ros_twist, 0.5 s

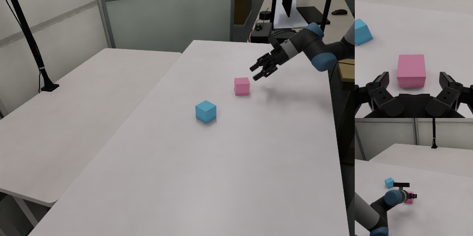R 567 -140 90, 74 29 -61, 36 -93 -1, 85. Camera 371 958 647, 39 -71 -58, -90 -43 -8

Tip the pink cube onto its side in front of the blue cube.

twist: {linear: {x: 0.052, y: 0.026, z: -0.079}, angular: {x: 0.00, y: 0.00, z: 0.00}}
gripper: {position: 0.085}
